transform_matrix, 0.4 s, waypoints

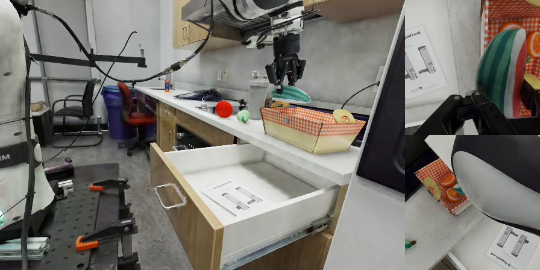R 705 34 365, 18 -1 -98, 98 2 18, 44. Camera 213 -466 396, 38 88 -28, 93 -38 6
matrix: -0.017 0.983 0.184 0.705 1.000 0.019 -0.012 0.034 -0.015 0.184 -0.983 0.365; gripper: 0.044

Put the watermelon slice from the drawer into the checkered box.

matrix: -0.042 0.984 0.172 0.774 0.999 0.041 0.009 0.041 0.001 0.172 -0.985 0.339; gripper: 0.005
